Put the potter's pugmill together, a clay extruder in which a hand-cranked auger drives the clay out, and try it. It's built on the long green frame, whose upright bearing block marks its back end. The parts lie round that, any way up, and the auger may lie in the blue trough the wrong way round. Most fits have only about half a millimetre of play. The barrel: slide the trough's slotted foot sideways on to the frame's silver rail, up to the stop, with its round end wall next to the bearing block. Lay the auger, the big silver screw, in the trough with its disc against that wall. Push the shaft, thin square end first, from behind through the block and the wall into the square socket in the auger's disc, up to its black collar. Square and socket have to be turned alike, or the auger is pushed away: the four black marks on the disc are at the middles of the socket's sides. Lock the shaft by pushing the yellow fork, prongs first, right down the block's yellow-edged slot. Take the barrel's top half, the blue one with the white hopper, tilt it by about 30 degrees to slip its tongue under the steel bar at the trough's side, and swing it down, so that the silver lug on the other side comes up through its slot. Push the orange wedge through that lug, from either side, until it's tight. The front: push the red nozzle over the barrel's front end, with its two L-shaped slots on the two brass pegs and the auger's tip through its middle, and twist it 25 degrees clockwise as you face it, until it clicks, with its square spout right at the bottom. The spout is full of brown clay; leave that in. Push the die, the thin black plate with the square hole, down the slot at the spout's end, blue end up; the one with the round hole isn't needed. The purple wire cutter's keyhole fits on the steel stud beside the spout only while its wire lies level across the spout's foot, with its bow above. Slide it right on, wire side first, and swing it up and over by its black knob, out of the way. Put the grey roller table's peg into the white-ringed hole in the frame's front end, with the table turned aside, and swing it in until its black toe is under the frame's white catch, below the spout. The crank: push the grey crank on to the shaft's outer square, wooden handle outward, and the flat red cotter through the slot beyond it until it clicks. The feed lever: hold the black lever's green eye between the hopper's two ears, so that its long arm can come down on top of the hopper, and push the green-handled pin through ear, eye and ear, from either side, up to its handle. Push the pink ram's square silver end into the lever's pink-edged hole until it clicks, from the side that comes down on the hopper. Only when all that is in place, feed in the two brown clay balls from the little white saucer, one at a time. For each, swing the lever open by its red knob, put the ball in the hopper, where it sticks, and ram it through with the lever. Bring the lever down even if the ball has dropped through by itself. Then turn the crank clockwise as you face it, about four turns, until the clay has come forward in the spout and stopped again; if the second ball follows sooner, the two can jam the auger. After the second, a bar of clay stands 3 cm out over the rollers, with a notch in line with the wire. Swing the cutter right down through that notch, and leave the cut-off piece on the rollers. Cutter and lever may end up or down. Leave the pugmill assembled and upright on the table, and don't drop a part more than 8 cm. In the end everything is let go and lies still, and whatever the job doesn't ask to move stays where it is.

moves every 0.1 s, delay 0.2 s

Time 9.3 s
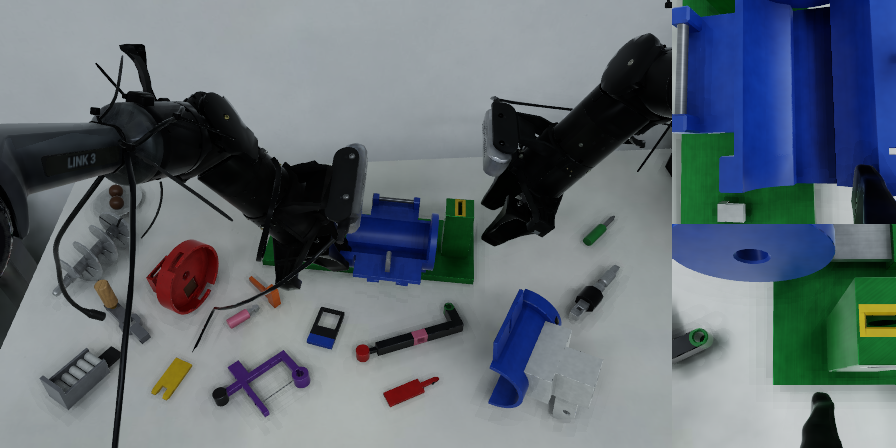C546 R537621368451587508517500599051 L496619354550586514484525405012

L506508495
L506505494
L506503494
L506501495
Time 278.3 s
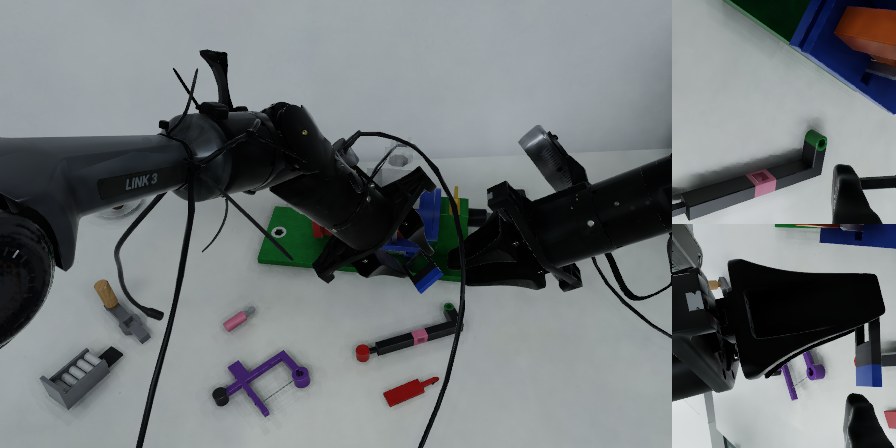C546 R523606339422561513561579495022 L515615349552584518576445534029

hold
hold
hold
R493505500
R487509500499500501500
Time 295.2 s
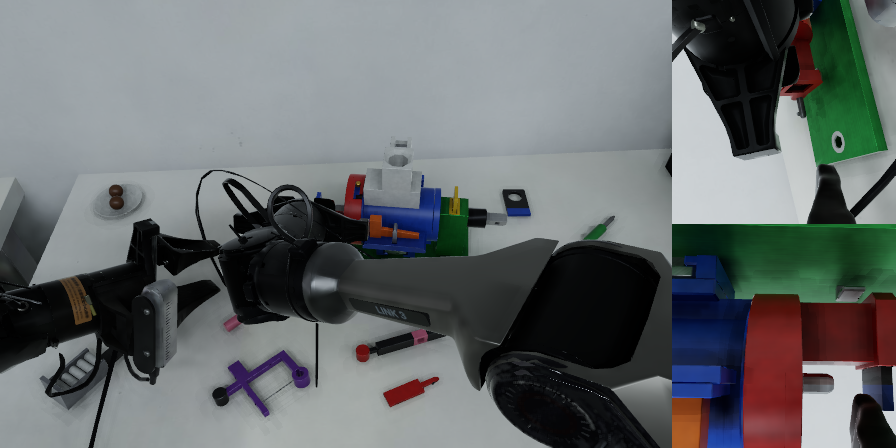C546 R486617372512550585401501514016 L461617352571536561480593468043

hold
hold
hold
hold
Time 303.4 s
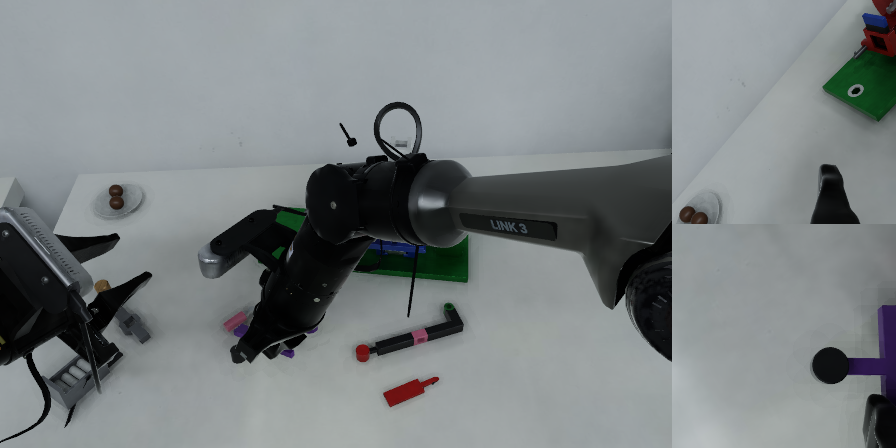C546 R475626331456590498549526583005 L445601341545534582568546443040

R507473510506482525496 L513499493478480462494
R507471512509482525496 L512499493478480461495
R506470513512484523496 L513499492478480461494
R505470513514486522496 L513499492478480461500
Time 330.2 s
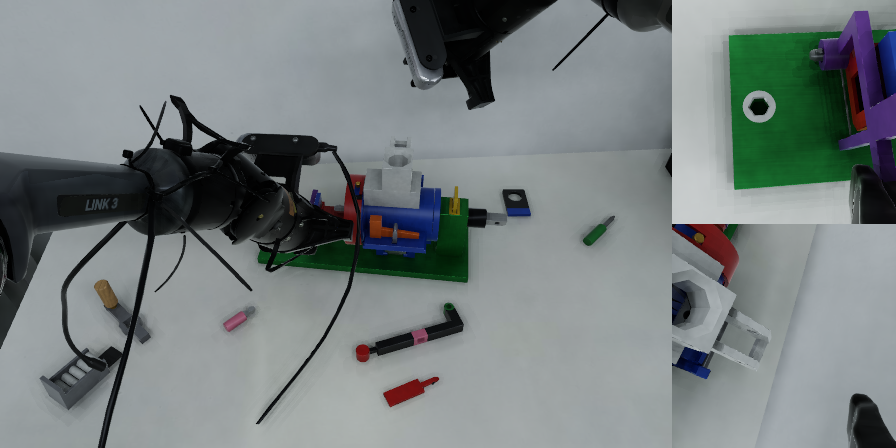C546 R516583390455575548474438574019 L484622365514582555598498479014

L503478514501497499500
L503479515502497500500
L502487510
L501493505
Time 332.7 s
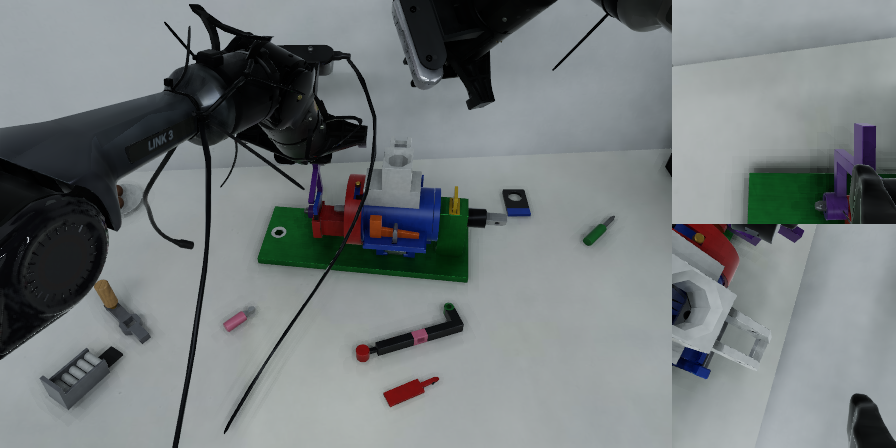C546 R516583390455575548474438574019 L487610388507581558599501487013

L501510516
L500510513
L500510510
L500509508
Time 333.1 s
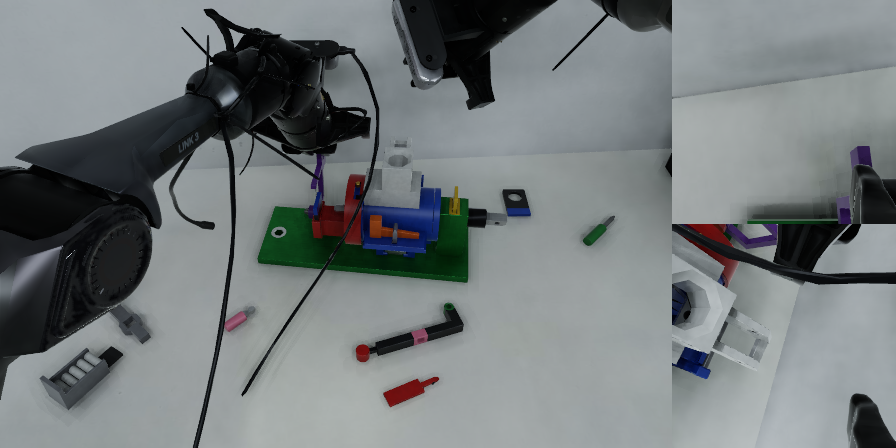C546 R516583390455575548474438574019 L488613396507581558599501487013

L500509506
L500507504
L500507504
L500508504
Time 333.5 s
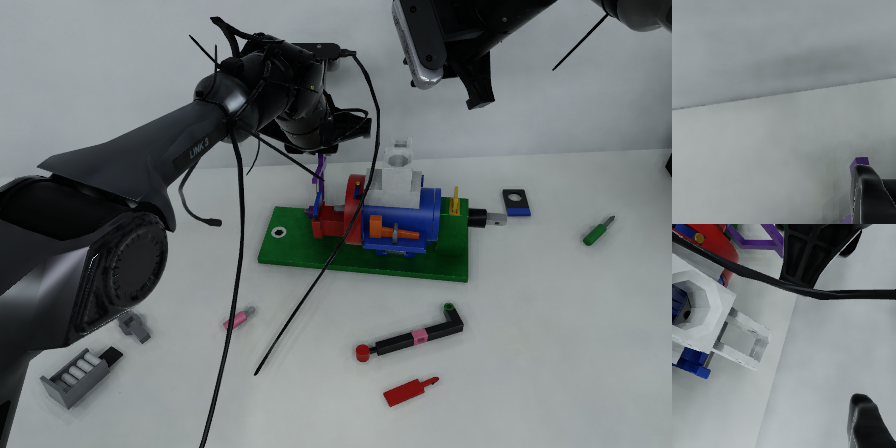C546 R516583390455575548474438574019 L488615399507581558599501487013

L500508504
L499506502
L499504500
L499503499
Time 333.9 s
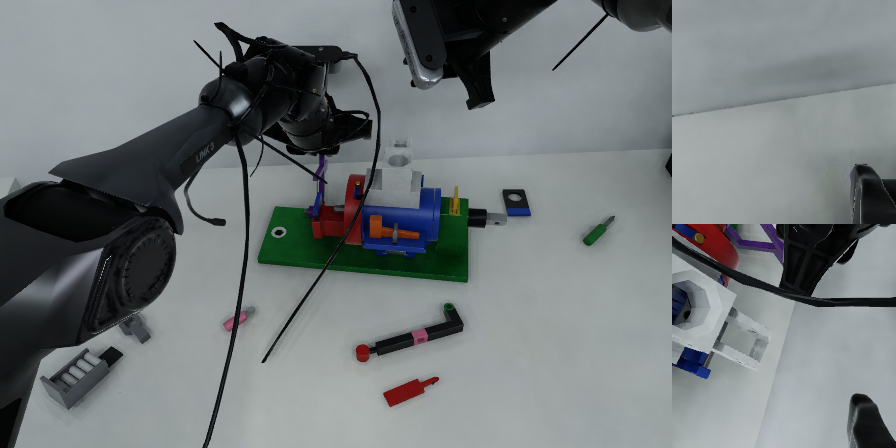C546 R516583390455575548474438574019 L489617400507581558599501487013

L499503499
L499503499
L499503499
L499502499
L500502499
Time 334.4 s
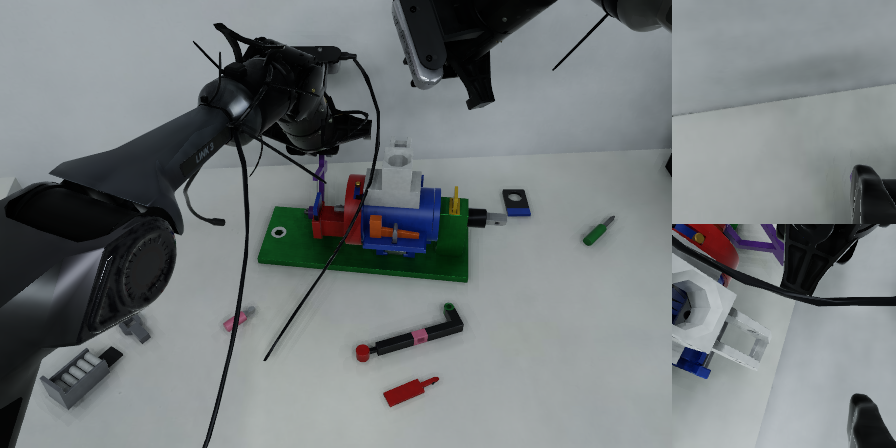C546 R516583390455575548474438574019 L488617400507581558599500487013

L500502499
L500502499
L499502500
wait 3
L500501499500500500516
L500501499500500500516
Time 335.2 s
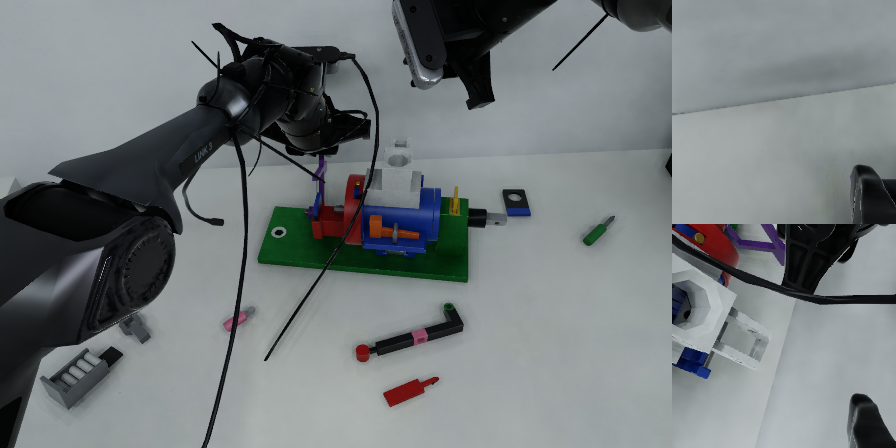C546 R516583390455575548474438574019 L488617400508581558599500487013

L500501500500500500510
hold
hold
hold
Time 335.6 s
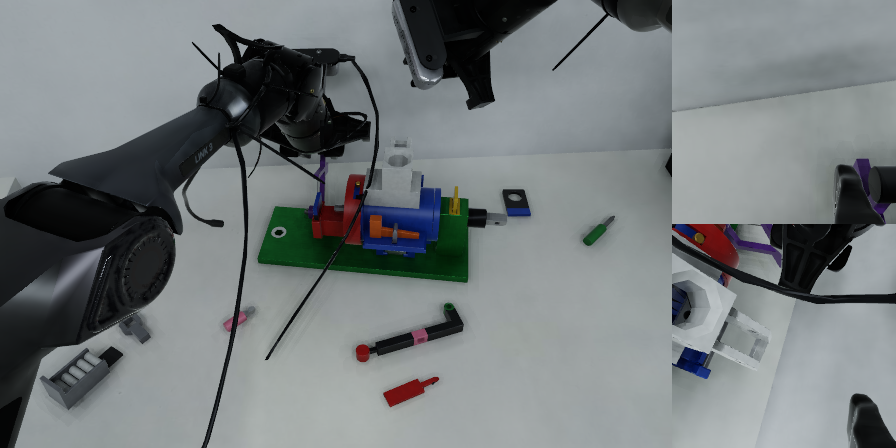C546 R516583390455575548474438574019 L488618400508582557599500487028

L500494497
L499489494
L498481489
L497472488
L499476492
L501483496
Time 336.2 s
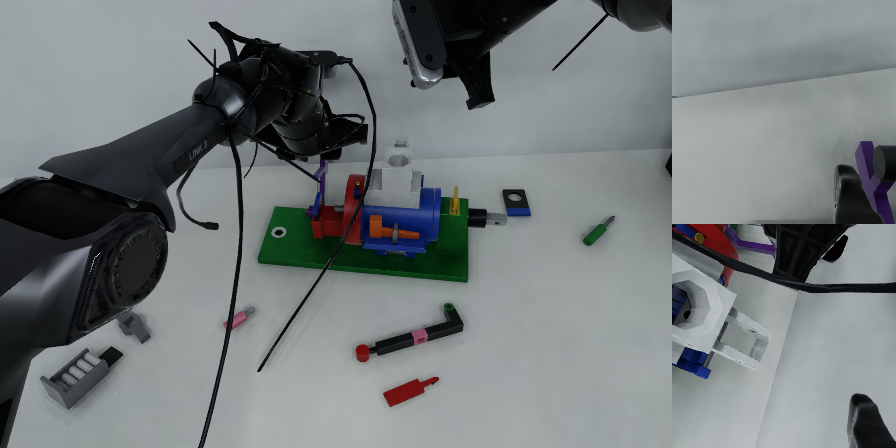C546 R516583390455575548474438574019 L487616397507583556599500488028

L502492499
L502495499
L503495499
L503495499
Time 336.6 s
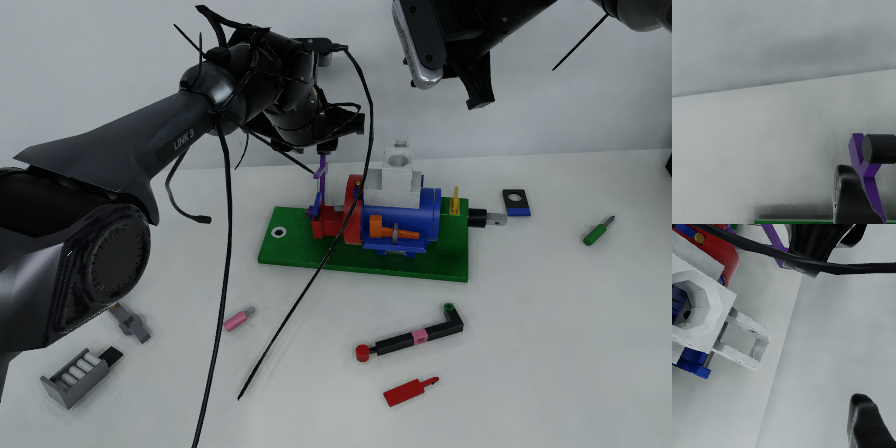C546 R516583390455575548474438574019 L486612396507582557599500488028

L503495500
L502495501
L500497501
L500498501
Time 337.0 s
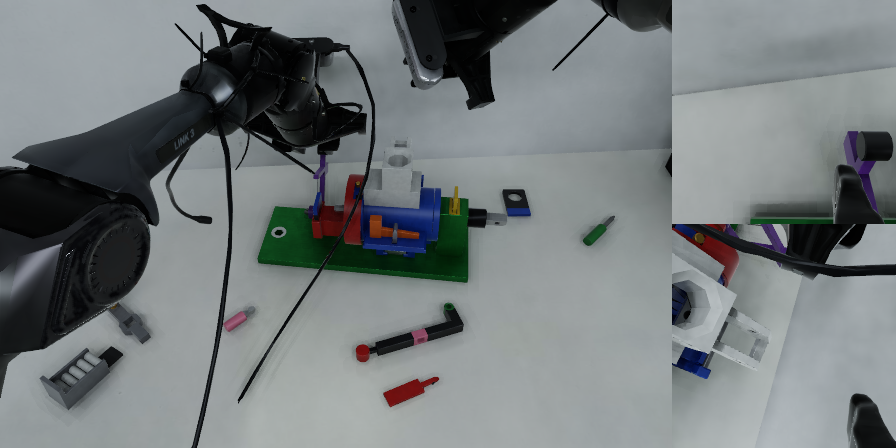C546 R516583390455575548474438574019 L487612396508582557599499488028

hold
hold
hold
L492494494499497500500
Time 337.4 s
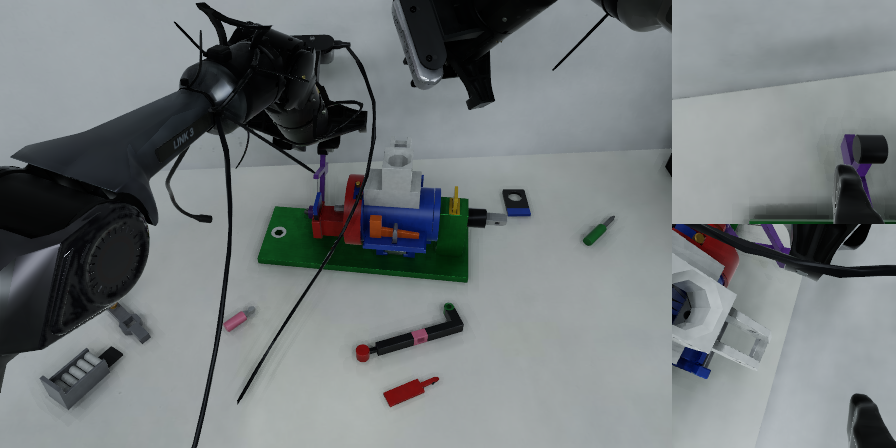C546 R516583390455575548474438574019 L487611396508582557599499488028

L484487488498494500500
L465487477495487498500
L448490468492481498500
L436499461490476497500
L431505459489474498500
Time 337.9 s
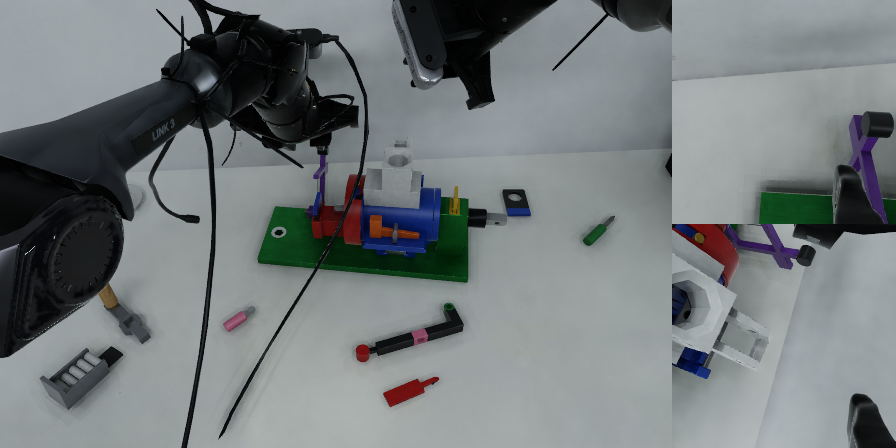C546 R516583390455575548474438574019 L483607391505583556600498495028

L433509454490474498500
L437510451490475498500
L441509447491475498500
L444508446492476498500
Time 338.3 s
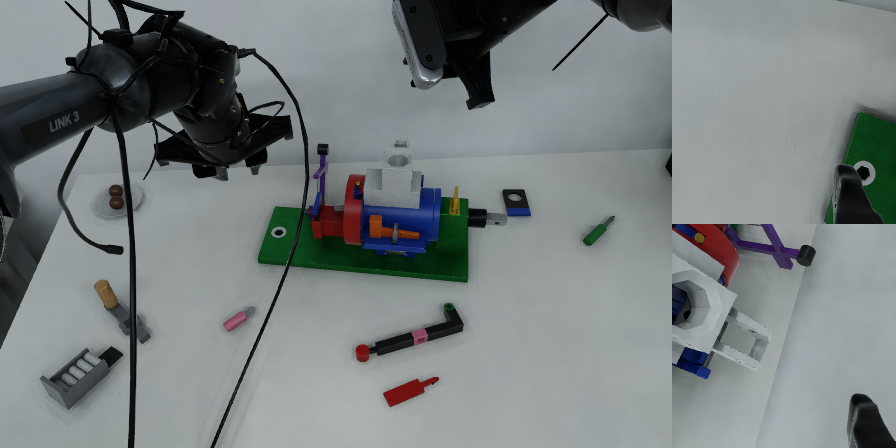C546 R516583390455575548474438574019 L462607376493588547597496522028

L447508442492476499496
L450509440492476499500
L453510437493476500500
L454511435493476500500
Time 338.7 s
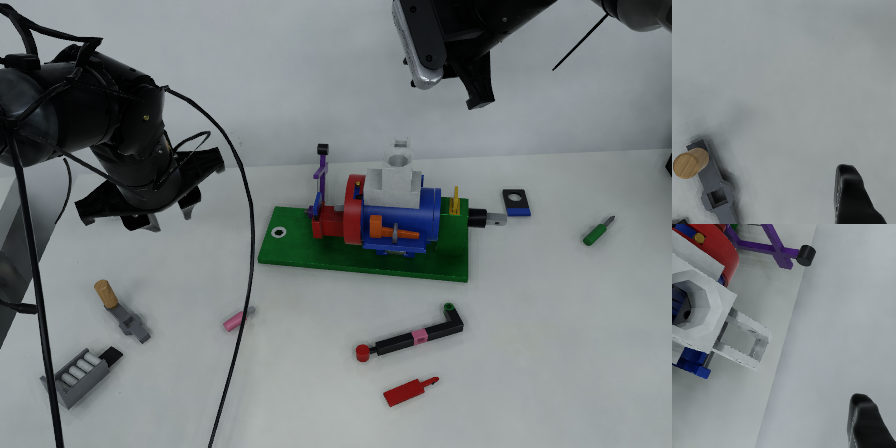C546 R516583390455575548474438574019 L446608358484591537588496547026

L457513433493477500500
L459515433493477501500
L464518439493480501500
L468519446493482501500
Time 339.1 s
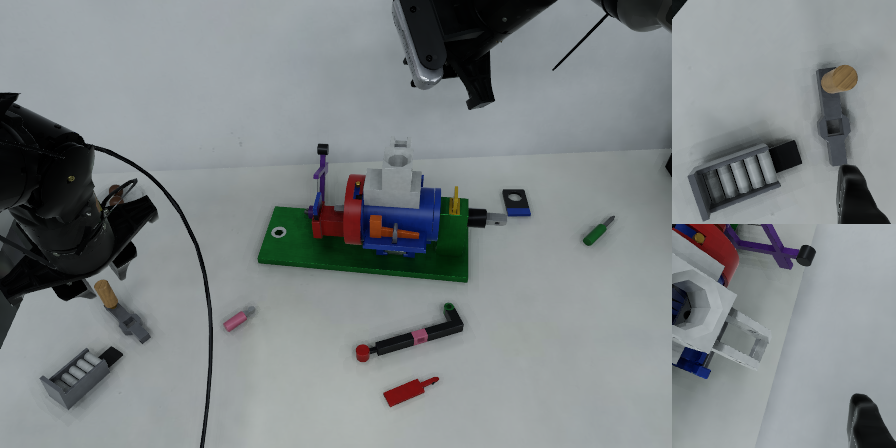C546 R516583390455575548474438574019 L432610338477593528574498568025

L476518461494487501500
L482517473495490501500
L489511486497494501500
L494506493498497501500
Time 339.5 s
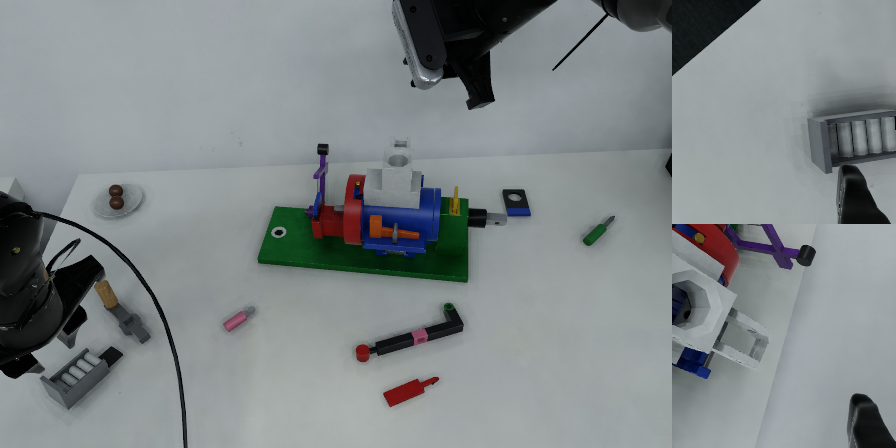C546 R516583390455575548474438574019 L424615322472594518561503580025

L496503496
L497503496
L497503496
L497503497
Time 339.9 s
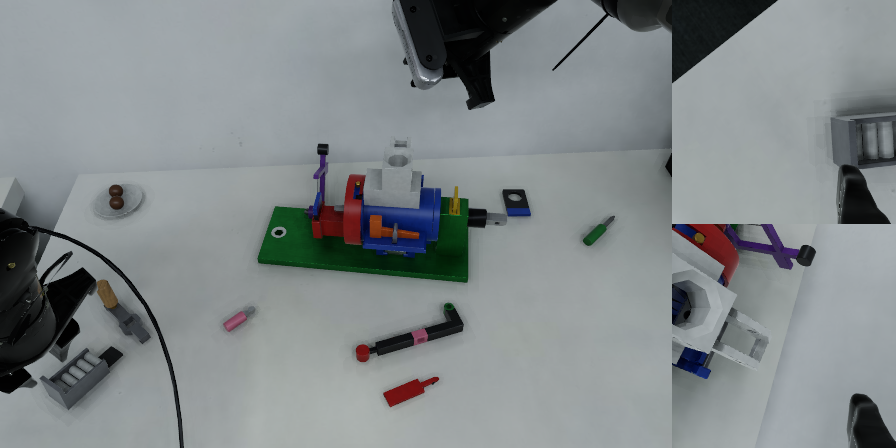C546 R516583390455575548474438574019 L422617320471594516558504581025

L498502497
L498502497
L498502498
L499502498
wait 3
L498509502501500500500
L496515503
L496514504
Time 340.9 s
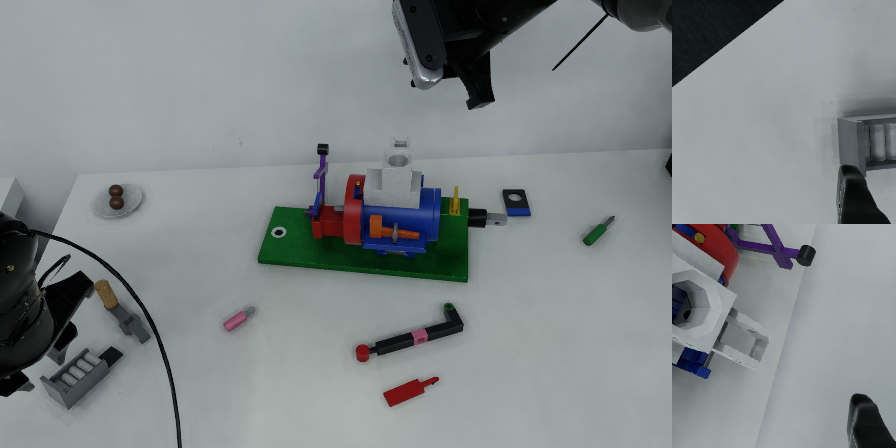C546 R516583390455576548474438574019 L422618319470594515557505582025

L497513505502500501500
L497512505
L497512504
L498510504502501500500
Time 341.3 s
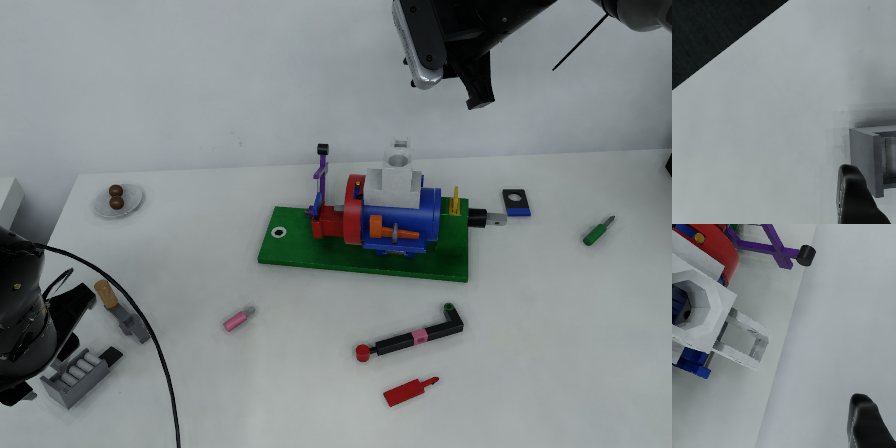C546 R516583390455576548474438574019 L420622319470594515557505582025

L498509503
L497508503
L498506503
L499505503
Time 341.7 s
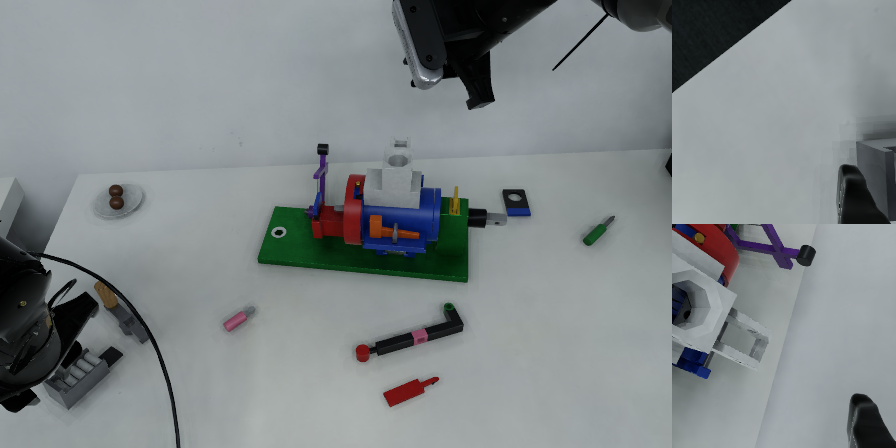C546 R516583390455576548474438574019 L419626320469594516558505582025

L499506503
L499505503
L499503502
hold
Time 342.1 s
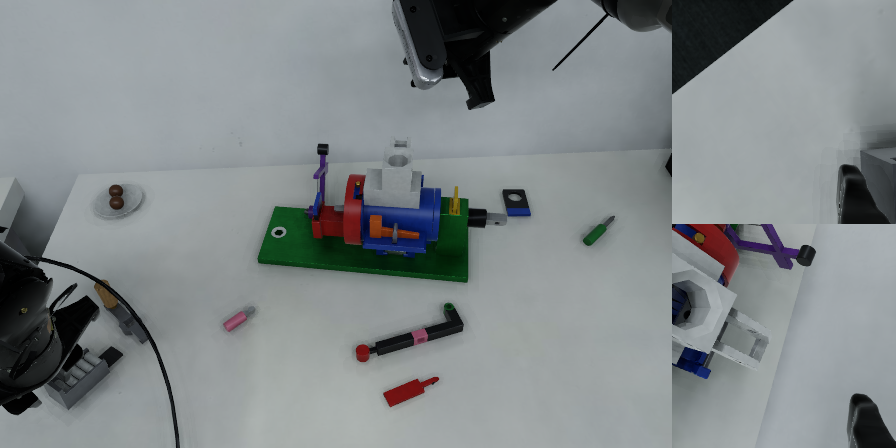C546 R516583390455576548474438574019 L419628320469594516558505582025

hold
hold
hold
L501500501501500500475
L501500501501500500475
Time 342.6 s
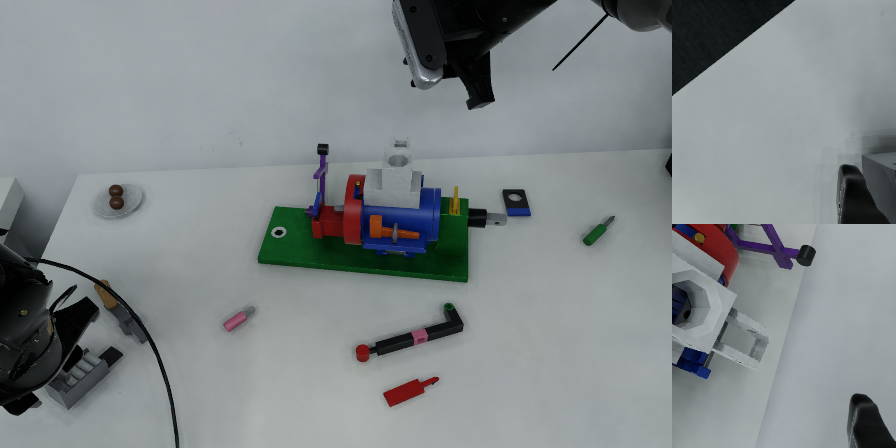C546 R516583390455576548474438574019 L418628321469594517558504582025

L501500500500500500489
hold
hold
hold
